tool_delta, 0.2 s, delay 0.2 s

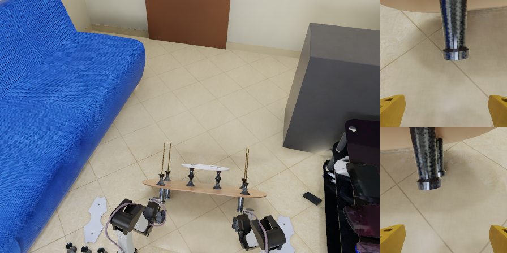R 293 1515 823, 16 58 80, 98 2 -21, 74. L -191 1522 891, 9 62 78, 98 7 -16, 75. Camera 1697, 0 70 71, 100 0 0

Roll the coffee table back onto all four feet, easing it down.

R623486438503501493501 L626498439497506494496
